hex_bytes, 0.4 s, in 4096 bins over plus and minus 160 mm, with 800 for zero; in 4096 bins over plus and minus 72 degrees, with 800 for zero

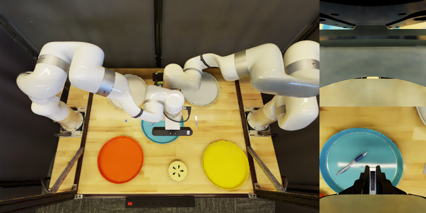R 54 884 358, -1 100 -9, 100 1 1, 10. L 56 887 277, -1 100 3, 100 1 0, 19. Camera 1015, 0 93 37, 100 0 0

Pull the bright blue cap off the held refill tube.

800800800800800800F4583D7FF805800800800D57
